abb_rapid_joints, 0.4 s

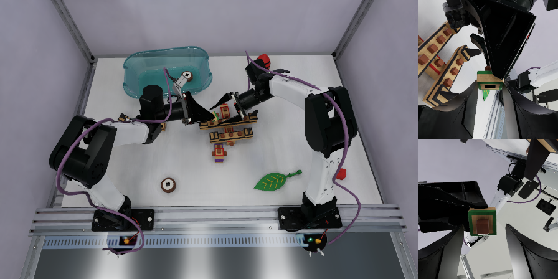R joints 21 115 83 -43 -62 74, 305 -7 171, -21 87 -44, -75 -43 -49, 51. L joints -23 96 41 43 50 -52, 305 17 169, 29 -95 -13, -43 -25 87, 30. Camera -165 17 872, 48 0 -88, -1 -100 -1
T_ROB_R: MoveAbsJ [20.8,114.6,83.1,-43.2,-62.5,73.6], vmax, fine, tool0;
T_ROB_R: g_MoveTo 51.1;
T_ROB_L: MoveAbsJ [-23.0,95.9,40.8,43.4,49.9,-51.8], vmax, fine, tool0;
T_ROB_L: g_MoveTo 30.5;

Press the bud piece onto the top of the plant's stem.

T_ROB_R: MoveAbsJ [17.0,111.4,88.4,-57.2,-63.3,65.5], vmax, fine, tool0;
T_ROB_R: g_MoveTo 52.1;
T_ROB_L: MoveAbsJ [-22.9,95.7,40.8,42.5,49.8,-51.1], vmax, fine, tool0;
T_ROB_L: g_MoveTo 17.5;
